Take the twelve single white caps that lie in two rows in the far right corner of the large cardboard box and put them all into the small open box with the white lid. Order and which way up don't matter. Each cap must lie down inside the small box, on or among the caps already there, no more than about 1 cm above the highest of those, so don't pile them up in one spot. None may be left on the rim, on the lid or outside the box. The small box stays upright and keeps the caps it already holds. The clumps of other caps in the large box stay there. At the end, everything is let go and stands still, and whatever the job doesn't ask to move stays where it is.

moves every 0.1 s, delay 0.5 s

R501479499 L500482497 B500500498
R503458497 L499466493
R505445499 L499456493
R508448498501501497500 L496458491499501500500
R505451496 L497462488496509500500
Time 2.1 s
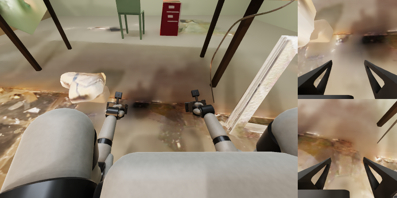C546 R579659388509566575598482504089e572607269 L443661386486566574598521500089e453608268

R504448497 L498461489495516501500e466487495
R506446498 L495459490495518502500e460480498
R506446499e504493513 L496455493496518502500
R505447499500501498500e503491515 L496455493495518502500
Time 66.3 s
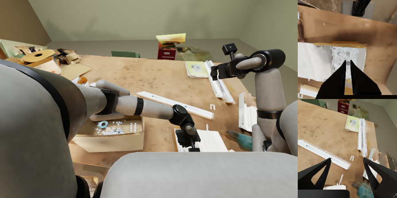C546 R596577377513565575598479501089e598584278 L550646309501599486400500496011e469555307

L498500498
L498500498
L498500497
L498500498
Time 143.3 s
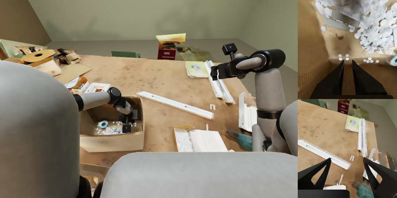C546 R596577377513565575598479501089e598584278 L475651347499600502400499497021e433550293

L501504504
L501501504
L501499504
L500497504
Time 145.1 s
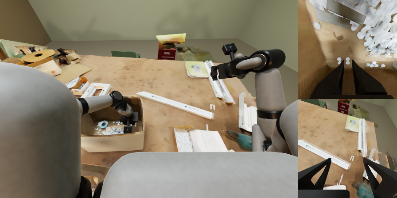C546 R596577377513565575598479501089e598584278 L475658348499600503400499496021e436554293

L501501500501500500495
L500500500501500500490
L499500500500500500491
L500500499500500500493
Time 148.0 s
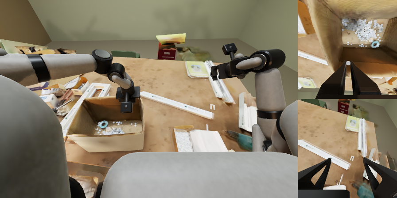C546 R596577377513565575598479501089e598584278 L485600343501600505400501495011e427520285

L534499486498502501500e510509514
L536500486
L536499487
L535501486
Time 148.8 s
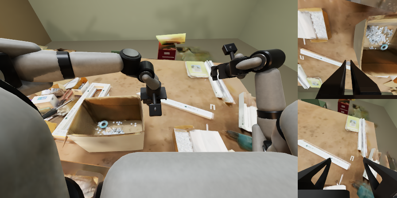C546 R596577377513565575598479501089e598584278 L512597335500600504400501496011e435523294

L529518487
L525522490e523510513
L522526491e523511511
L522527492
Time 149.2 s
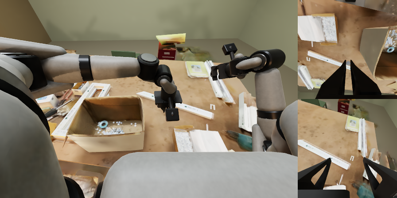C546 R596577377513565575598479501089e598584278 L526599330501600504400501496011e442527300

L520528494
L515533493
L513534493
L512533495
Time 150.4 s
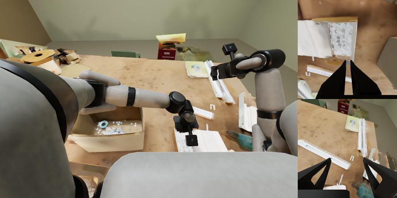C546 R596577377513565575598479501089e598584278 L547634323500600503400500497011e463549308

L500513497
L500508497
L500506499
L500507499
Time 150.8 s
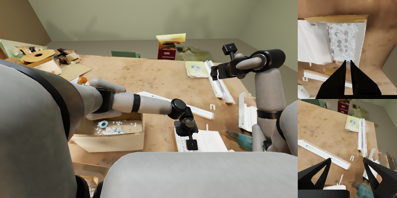C546 R596577377513565575598479501089e598584278 L549641322500600503400500496011e466553307

L499509498
L499509497
L500508497
L500504498500502500514
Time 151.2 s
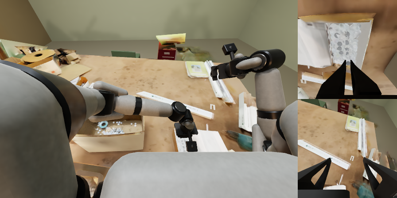C546 R596577377513565575598479501089e598584278 L549644322500600503400500496011e467556307

L499502498500502500511
L498501498500501501507
L498501499
L498501499
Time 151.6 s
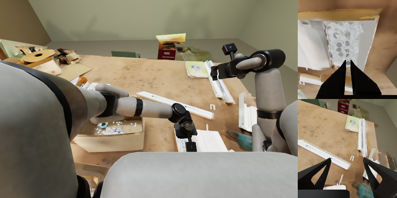C546 R596577377513565575598479501089e598584278 L549648322500600503400500496011e468557307

L498501499
L498501499
hold
hold
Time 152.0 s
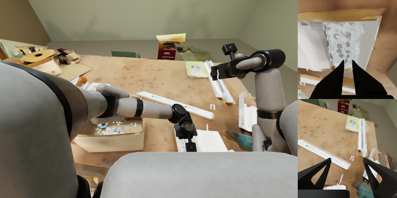C546 R596577377513565575598479501089e598584278 L550648322501600503400501497021e468557307

hold
hold
L496481501
L492463502
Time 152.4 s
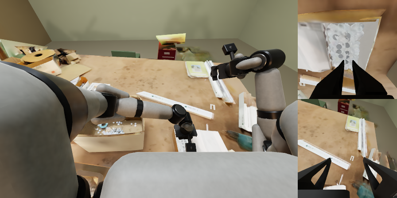C546 R596577377513565575598479501089e598584278 L549648322500600503400500497021e467556307

L489449505500500500528
L486445510501499500528
L484444510501499500516
L484445508
L479447509
L474448510
L465455513
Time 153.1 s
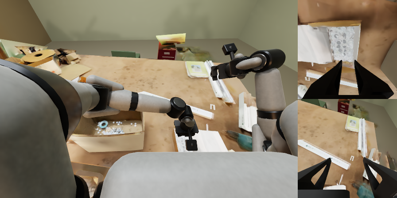C546 R596577377513565575598479501089e598584278 L546632322500600502400500499047e462547307

L459461516
L458474515
L462482513
L466486511500498500500
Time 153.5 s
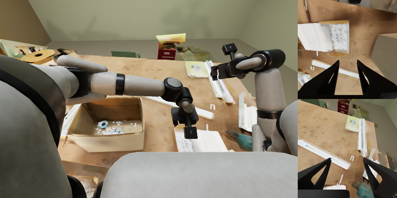C546 R596577377513565575598479501089e598584278 L539611324500600502400500499048e452534305

L468489512
L467492513
L466495512
L465495514
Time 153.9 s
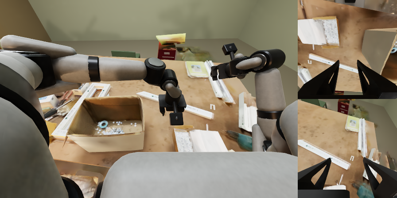C546 R596577377513565575598479501089e598584278 L522601329499600502400499499048e442525299

L464495515
L464496515
L464500515502498499500
L465503514
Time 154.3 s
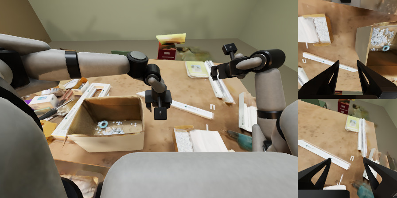C546 R596577377513565575598479501089e598584278 L509599333499600501400499499048e435521293

L466506513
L469512513
L472518512
L474522510
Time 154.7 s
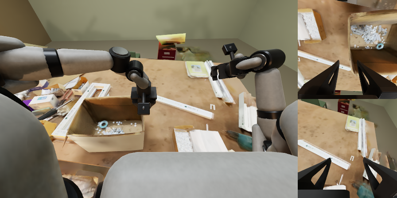C546 R596577377513565575598479501089e598584278 L495598338499600503400499498048e430519288

L481526509
L488530508
L492533505
L499534503
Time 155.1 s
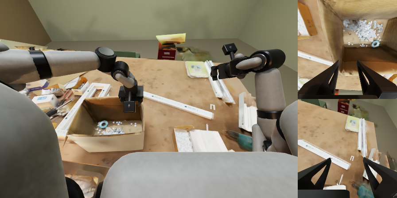C546 R596577377513565575598479501089e598584278 L483603343499600504400499498048e427520285

L503534503
L506535503
L506534504
L506534505
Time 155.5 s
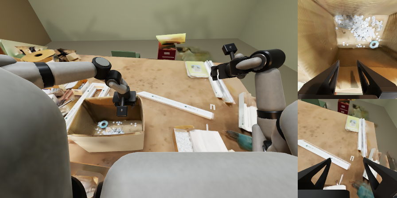C546 R596577377513565575598479501089e598584278 L475616346499600503400499497048e427527287

L508534504
L508533504
L507528503
L506523504
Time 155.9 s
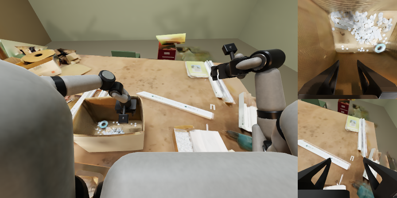C546 R596577377513565575598479501089e598584278 L475631346498600503400499498048e429536290

L505517504
L505513504
L504510504e502512499
L503508505e502511499
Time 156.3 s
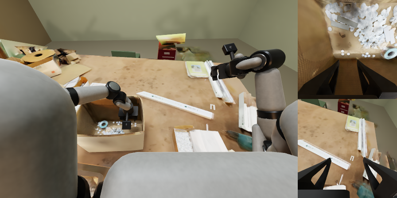C546 R596577377513565575598479501089e598584278 L477644347499600502400499498048e432545292

L502507502
L502507500
L502506502
L502506503
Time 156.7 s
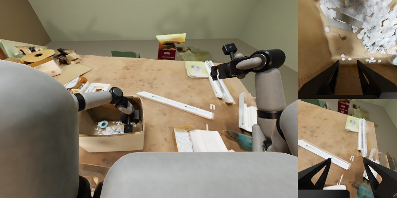C546 R596577377513565575598479501089e598584278 L478651348499600503400499497048e434550293

L502505503
L503502503
L503499503
L502497503
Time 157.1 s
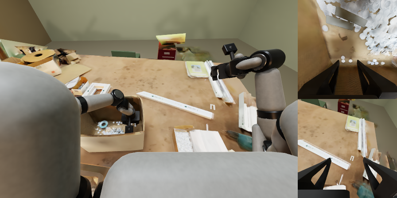C546 R596577377513565575598479501089e598584278 L478654348499600503400499497048e435553293

L501498502
L501498502
L501498502
hold
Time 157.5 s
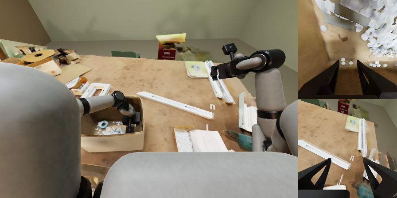C546 R596577377513565575598479501089e598584278 L478656348499600503400499497048e436554294

hold
hold
L499503500
L499507500
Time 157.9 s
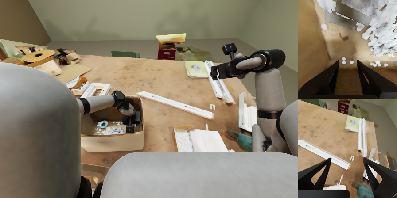C546 R596577377513565575598479501089e598584278 L479656348499600503400500497048e436554294

L498508499
L499507498
L500506500
L500507500
L500507500
L500504500500499500495
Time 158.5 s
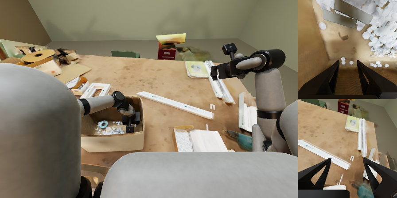C546 R596577377513565575598479501089e598584278 L478658348500600503400500497048e436555294

L500501500500499501495
L500500501500499501490
L500500501500500500490
L500500500500500500490
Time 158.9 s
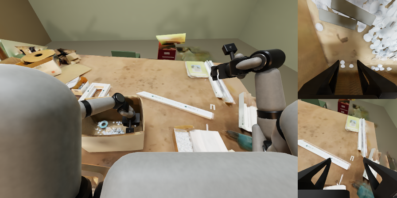C546 R596577377513565575598479501089e598584278 L478660348500600503400500497048e437557294

L499500500500499501490
L499500500500500501490
L500499500500500500490
L500499499500500500490
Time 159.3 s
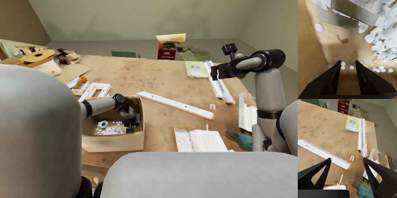C546 R596577377513565575598479501089e598584278 L478661348500600503400500497035e437557294

L500500499500500500490
L500499500500500500492
L500499500500500500494
L500499500500500500494
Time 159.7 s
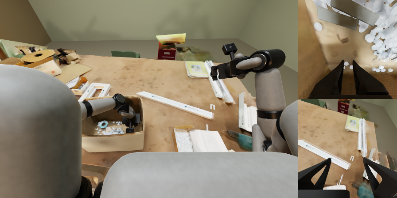C546 R596577377513565575598479501089e598584278 L478661348500600504400500496020e437557294

L500499500500500500495
L500499500500500500495
L500499500500500500505
hold
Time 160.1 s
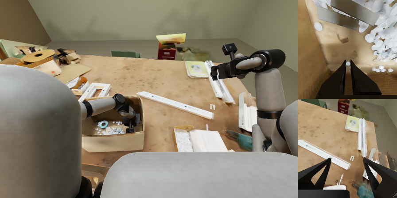C546 R596577377513565575598479501089e598584278 L478661348500600504400500496011e437557294

hold
hold
L495482499
L491464497
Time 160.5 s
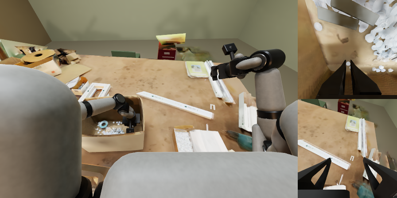C546 R596577377513565575598479501089e598584278 L478661348500600504400500496011e437557294

L487449501
L487444502
L491444499
L493444498
L494444498
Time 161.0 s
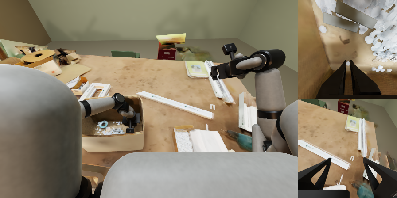C546 R596577377513565575598479501089e598584278 L478655347501600503400501496011e435553292

L496444498
L502445496
L509447494
L522453490
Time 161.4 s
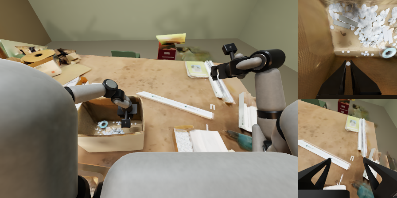C546 R596577377513565575598479501089e598584278 L476632347501600503400501495011e428539289

L531459488
L534474488
L534485490
L534491488
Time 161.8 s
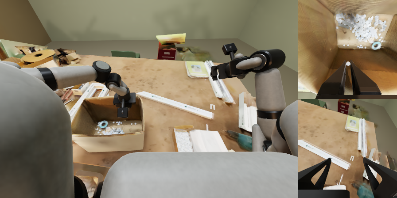C546 R596577377513565575598479501089e598584278 L477610346501600503400501495011e426526286

L535495487
L536496489
L536499488e510510514
L537499487499502500500e512511515
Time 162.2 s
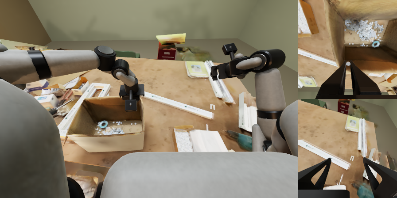C546 R596577377513565575598479501089e598584278 L490598342500600504400500495011e428520286

L538500487
L538499488
L537501487
L536505486
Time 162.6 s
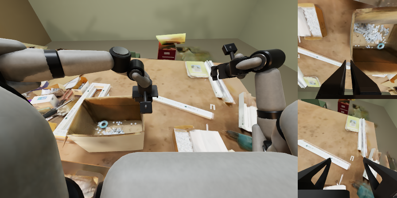C546 R596577377513565575598479501089e598584278 L503597337499600504400499495011e432521290

L536505487
L535510487500503500500
L534514489e526506516
L532517490e528505515
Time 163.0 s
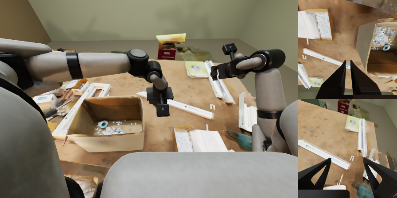C546 R596577377513565575598479501089e598584278 L518597333500600504400500495011e438525297

L530519493
L529521494
L525527492
L522531492
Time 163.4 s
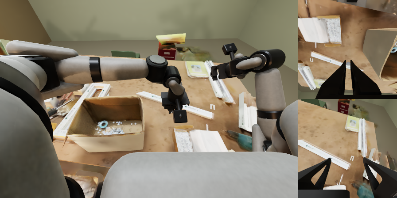C546 R596577377513565575598479501089e598584278 L532601327500600502400500497011e446529303

L520532495
L517533495
L515534495
L513535496
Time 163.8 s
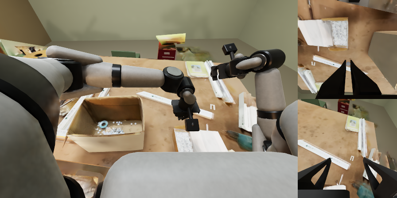C546 R596577377513565575598479501089e598584278 L542610325499600503400499497011e456534307

L512535496
L511534495
L511529496
L510524497
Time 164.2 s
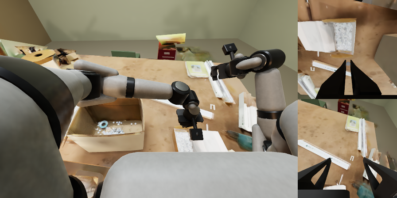C546 R596577377513565575598479501089e598584278 L549623324499600503400499497011e463543309

L507514498
L505512497
L504512498
L503513498
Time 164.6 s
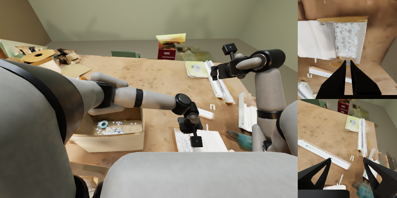C546 R596577377513565575598479501089e598584278 L552637322499600503400499497011e468550308

L503508498
L502507499
L501508499
L501509498
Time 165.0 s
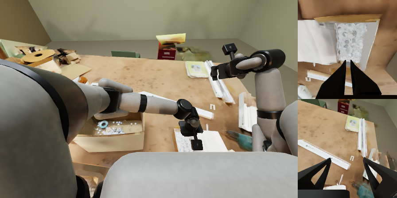C546 R596577377513565575598479501089e598584278 L554642322499600503400499497011e471554308

L501508498
L502508498
L501505498500501500514
L501502498500501500511
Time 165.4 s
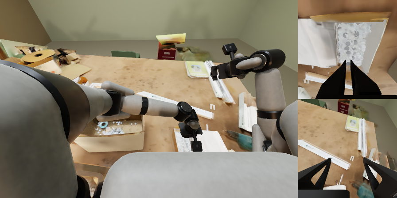C546 R596577377513565575598479501089e598584278 L554645322499600503400500496011e473556307

L501500499500501500507
hold
hold
hold
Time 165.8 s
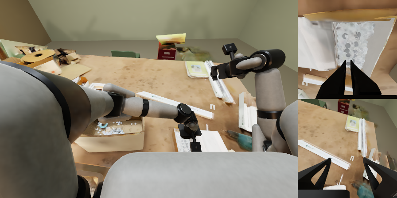C546 R596577377513565575598479501089e598584278 L554648322499600503400499496015e473557307

hold
hold
hold
hold
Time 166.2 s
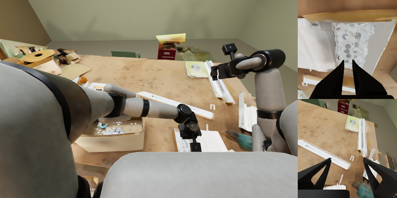C546 R596577377513565575598479501089e598584278 L554648322499600503400499496021e473558307

L496483501
L492465502
L488450505
L485446511
L483445511
L483446509
L479447510
